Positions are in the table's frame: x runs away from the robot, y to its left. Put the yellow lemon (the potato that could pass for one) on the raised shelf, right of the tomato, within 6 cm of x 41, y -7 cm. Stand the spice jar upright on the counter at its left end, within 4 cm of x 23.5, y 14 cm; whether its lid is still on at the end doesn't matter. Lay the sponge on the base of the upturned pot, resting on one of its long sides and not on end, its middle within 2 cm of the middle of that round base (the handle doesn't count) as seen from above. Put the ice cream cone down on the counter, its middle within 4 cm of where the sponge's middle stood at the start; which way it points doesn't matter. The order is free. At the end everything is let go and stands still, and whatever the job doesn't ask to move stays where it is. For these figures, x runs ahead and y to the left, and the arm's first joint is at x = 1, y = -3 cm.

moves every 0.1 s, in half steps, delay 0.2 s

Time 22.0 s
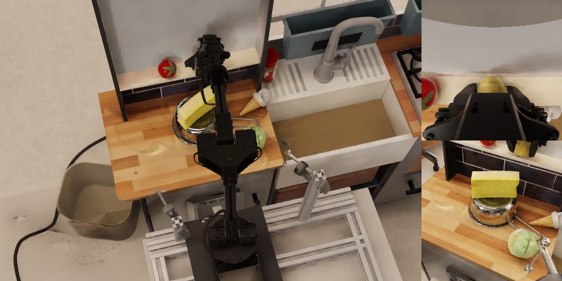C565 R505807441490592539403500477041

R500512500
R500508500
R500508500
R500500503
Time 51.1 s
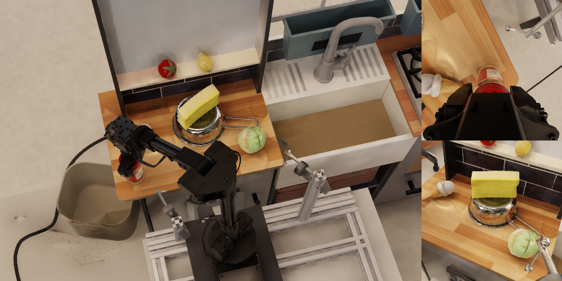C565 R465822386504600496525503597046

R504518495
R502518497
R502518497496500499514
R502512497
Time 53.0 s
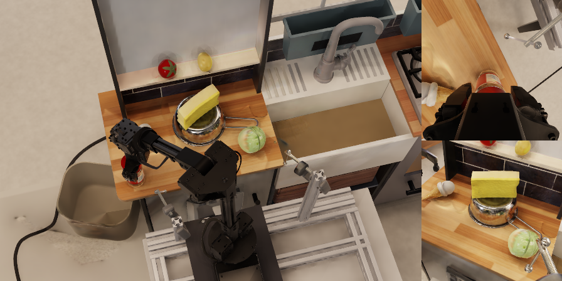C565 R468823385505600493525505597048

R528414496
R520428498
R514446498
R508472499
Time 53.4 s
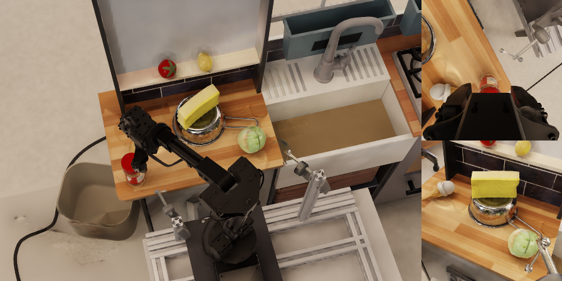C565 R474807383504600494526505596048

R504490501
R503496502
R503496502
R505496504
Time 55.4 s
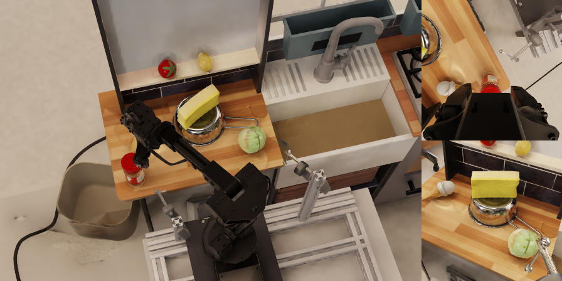C565 R475802383504600495526504597048

done
